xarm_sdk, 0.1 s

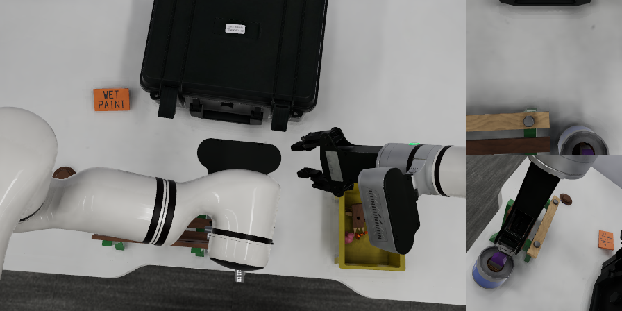R 352 -79 172, 16 67 -72, 80 33 49, 35. L 248 2 103, 9 0 -100, 2 -100 0, 10. Camera 156 3 975, 23 2 -97, 10 -99 0
right.set_servo_cartesian([351.8, -78.9, 172.1, 145.5, -29.2, 131.0])
right.set_gripper_position(486)
left.set_servo_cartesian([248.3, 1.5, 102.6, -179.9, -5.1, 1.3])
left.set_gripper_position(138)

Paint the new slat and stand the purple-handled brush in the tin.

right.set_servo_cartesian([351.9, -78.7, 172.1, 145.5, -29.3, 130.9])
right.set_gripper_position(487)
left.set_servo_cartesian([248.0, 2.5, 100.7, -179.9, -5.1, 1.6])
left.set_gripper_position(0)
